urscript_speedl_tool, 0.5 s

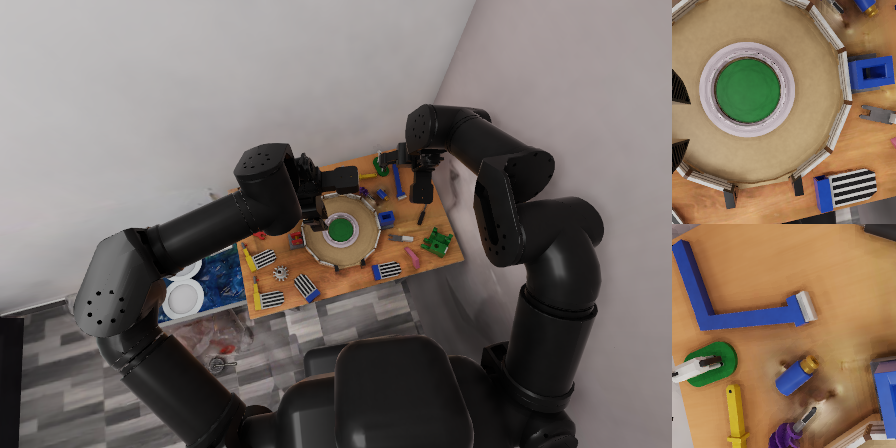R 175 805 443, -7 95 31, -100 -6 -3, 94. L -45 752 254, 22 97 -10, 4 -11 -99, 23. Camera 908, -1 95 31, 100 1 0

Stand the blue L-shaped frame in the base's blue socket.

speedl(in_tool([0.027, -0.023, 0.049, 0.06, 0.09, -0.15]), a=5) # right
rq_move(0) # right
speedl(in_tool([0.000, 0.000, 0.000, 0.00, 0.00, 0.00]), a=5) # left
rq_move(193) # left
